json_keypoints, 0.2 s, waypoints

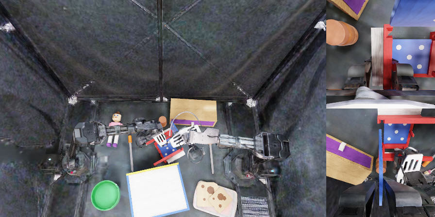R 120 -93 243, 35 19 -92, -50 86 -2, 5. L 165 -1 55, 9 -13 -99, -86 -51 -1, 28. Camera -231 -23 1260, 43 1 -90, 2 -100 0
{"right": {"points": [78.0, -116.1, 352.6, 126.7, -104.1, 242.8, 114.3, -82.7, 242.5]}, "left": {"points": [154.2, 14.7, 173.4, 144.4, -13.4, 54.6, 186.2, 11.2, 55.2]}}

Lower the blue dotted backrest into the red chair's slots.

{"right": {"points": [75.0, -116.4, 348.8, 121.9, -100.5, 239.0, 111.8, -83.3, 239.0]}, "left": {"points": [154.2, 14.5, 173.4, 156.6, -6.3, 54.9, 173.8, 3.9, 55.1]}}
